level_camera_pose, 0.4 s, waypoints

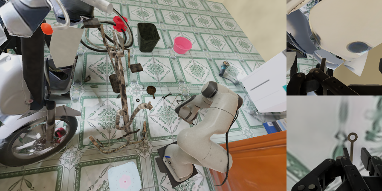R 629 1202 467, 2 100 3, -84 0 55, 27. L -786 389 -22, -16 89 43, -94 0 -35, 87. Camera 1218, 16 86 49, 98 -19 0
R657800367502600503416500555027 L303597245484589543406500465087

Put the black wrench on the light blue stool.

R655788372502600504416500555026
